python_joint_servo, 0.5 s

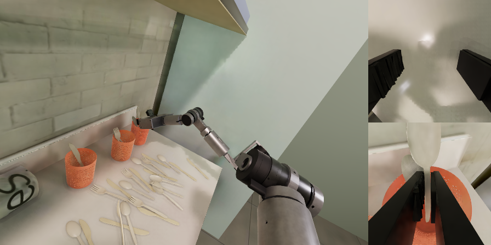R joints 128 -33 -73 -83 50 56 10, 816 -542 114, 84 4 -54, 4 -100 0, 8. L joints 7 106 -132 -113 86 147 -23, 409 448 41, -27 3 -96, 96 -5 -27, 72. Base. Head -50 36. Camera 239 -31 575, 49 -75 -46, -70 -64 30
right.servo_j([2.231, -0.571, -1.279, -1.454, 0.873, 0.970, 0.182])
right.gripper.move(0.008)
left.servo_j([0.122, 1.854, -2.306, -1.973, 1.495, 2.568, -0.395])
left.gripper.move(0.072)
base.move(0.000, 0.000, 0.000)
head.move(-0.872, 0.628)

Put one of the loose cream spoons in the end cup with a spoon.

right.servo_j([2.220, -0.580, -1.280, -1.452, 0.869, 0.956, 0.181])
right.gripper.move(0.034)
left.gripper.move(0.071)
